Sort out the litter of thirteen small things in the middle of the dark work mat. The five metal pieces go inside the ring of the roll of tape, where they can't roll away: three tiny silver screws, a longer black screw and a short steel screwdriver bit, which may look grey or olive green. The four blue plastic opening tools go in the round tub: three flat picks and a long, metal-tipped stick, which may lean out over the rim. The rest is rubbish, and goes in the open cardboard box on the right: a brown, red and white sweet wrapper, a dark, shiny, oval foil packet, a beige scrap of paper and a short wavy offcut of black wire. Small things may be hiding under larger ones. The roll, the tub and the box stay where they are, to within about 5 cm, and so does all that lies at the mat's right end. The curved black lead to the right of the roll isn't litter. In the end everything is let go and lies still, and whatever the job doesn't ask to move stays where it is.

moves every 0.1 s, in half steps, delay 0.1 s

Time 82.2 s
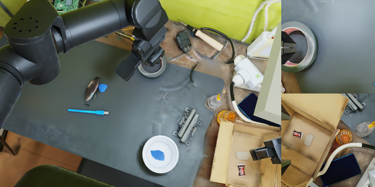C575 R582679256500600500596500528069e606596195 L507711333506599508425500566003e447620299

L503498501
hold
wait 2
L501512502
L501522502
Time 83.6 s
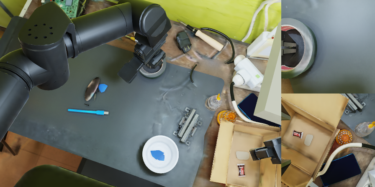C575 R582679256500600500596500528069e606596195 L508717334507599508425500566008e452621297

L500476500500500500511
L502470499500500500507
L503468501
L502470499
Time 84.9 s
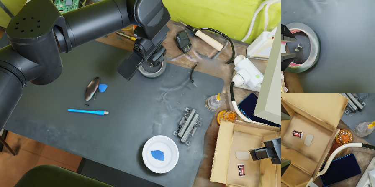C575 R582679256500600500596500528069e606596195 L508710334507599508426499567022e447619299

L464500507510526503500e459488516
L453502501510534505500e449486517
L441504492507540506500e441482518
L428508480503544507500e434480517
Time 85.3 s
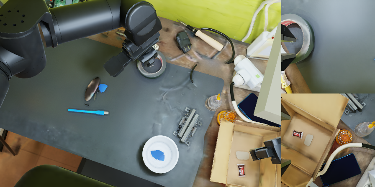C575 R582679256500600500596500528069e606596195 L501710334508599512441495580022e439617302

L418510469501544508500e428478514
L411512457497544510500e427478511
L409512445493542511500e430478507
L410512438491538510500e435478503
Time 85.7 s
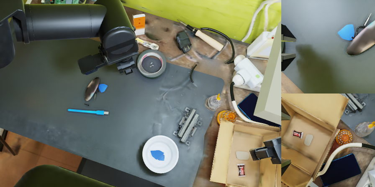C575 R582679256500600500596500528069e606596195 L484712327506599510468493595022e425613305

L416510438489532511500e442480500
L429506443490526508500e452484497
L446502454491520505500e463488497
L465502470495512504500e478494498
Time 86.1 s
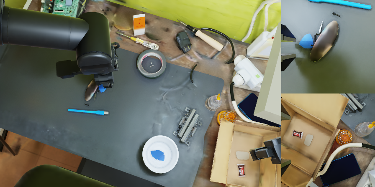C575 R582679256500600500596500528069e606596195 L469714316501600502489498599022e414609305

L487502488e491498499
hold
hold
hold
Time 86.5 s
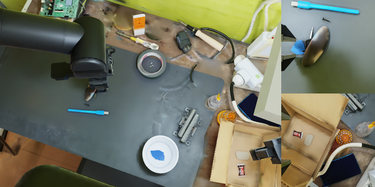C575 R582679256500600500596500528069e606596195 L466714313500600500493500600022e412609305

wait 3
L499508498498506501517
L499518496500512500517
L501524497500508500512
L500528496
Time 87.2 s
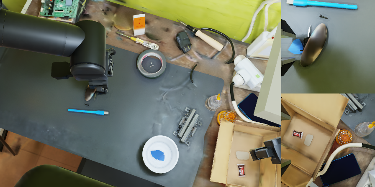C575 R582679256500600500596500528069e606596195 L466716313500600500498500600037e413609305

L499524498
L499516498
L502512499
L501508497499500498495
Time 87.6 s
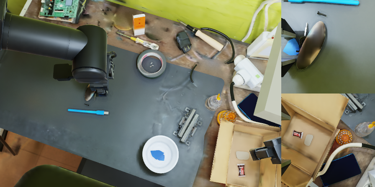C575 R582679256500600500596500528069e606596195 L466720313500600500498500600039e414611304

L499504498499500498495
L497500499500500500492
L499500498500500500492
L499500498500500500492
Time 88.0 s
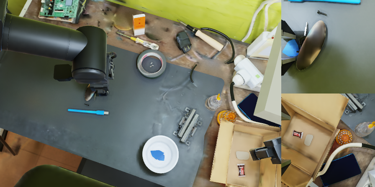C575 R582679256500600500596500528069e606596195 L466720313500600500499500600033e414611304

L498502501500500500492
L498502501500500500495
L500502500500500500495
L506498498500500500506
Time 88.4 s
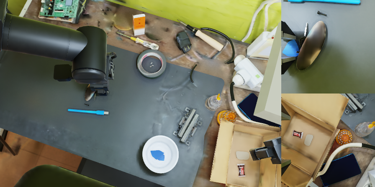C575 R582679256500600500596500528069e606596195 L466720313500600500499500600031e414611304

L512494498
L516482496
L516474496
L513468499
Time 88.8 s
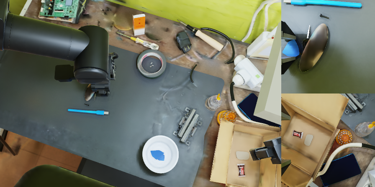C575 R582679256500600500596500528069e606596195 L468718312500600500498500600031e414610305

L507466502
L504466505
L506466504
L505472502
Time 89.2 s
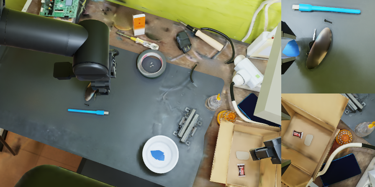C575 R582679256500600500596500528069e606596195 L468713312500600500499500600031e414608305

L505484502
L503494501
hold
hold
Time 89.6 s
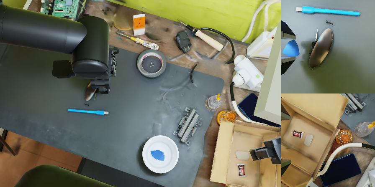C575 R582679256500600500596500528069e606596195 L469710312500600500499500600031e414607305

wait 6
L506500498e504500500
L523500487499500496500e511502502
L549498471499500492500e522502502
L571494456499500487500e534502504
L585492442497500486500e542504503
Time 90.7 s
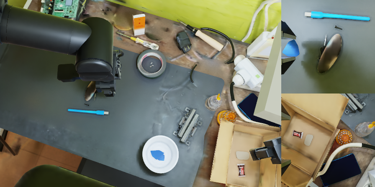C575 R582679256500600500596500528069e606596195 L475709308504600500498500600031e417607306

L593486429497498486500e548504503
L598482420497494486500e554504501
L597478412495492487500e559504499
L589474407496490491500e563504497
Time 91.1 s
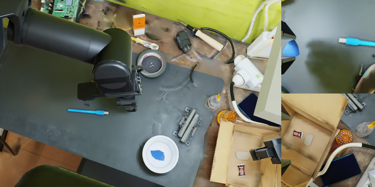C575 R582679256500600500596500528069e606596195 L494706293514599498494503600031e426607306

L577470404497490497500e564504495
L565470407498488501500e565504490
L554468411497486503500e562502489
L538470413497488508500e559502486
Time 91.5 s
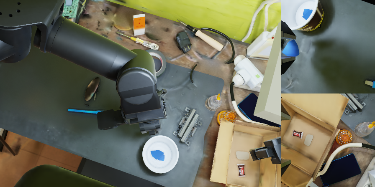C575 R582679256500600500596500528069e606596195 L509699275516599498484504599031e439608305

L524472422501490513500e556502485
L513474433501490515500e552502485
L505478440499492515500e544502486
L499482451501494513500e536502487
